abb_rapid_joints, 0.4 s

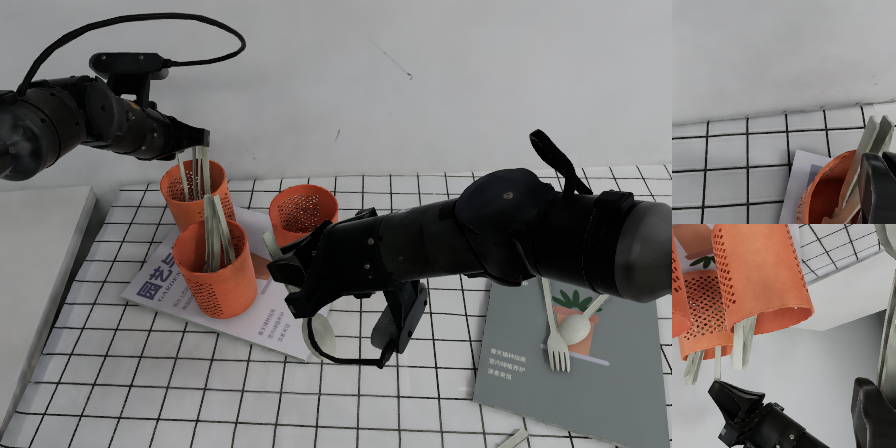R joints 40 98 -65 75 25 106, 290 89 200, 26 81 -52, -87 43 24, 9. L joints -5 109 -87 -6 26 8, 529 256 171, 70 -8 -71, -12 -99 0, 1. Camera 2 24 580, 67 3 -74, 0 -100 -4
T_ROB_R: MoveAbsJ [40.4,97.6,-65.1,74.7,25.5,105.8], vmax, fine, tool0;
T_ROB_R: g_MoveTo 9.0;
T_ROB_L: MoveAbsJ [-4.9,109.4,-86.5,-6.4,26.4,7.9], vmax, fine, tool0;
T_ROB_L: g_MoveTo 1.0;

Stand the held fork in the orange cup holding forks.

T_ROB_R: g_MoveTo 0.0;
T_ROB_L: MoveAbsJ [-5.0,109.3,-86.5,-6.4,26.4,7.7], vmax, fine, tool0;
T_ROB_L: g_MoveTo 0.0;
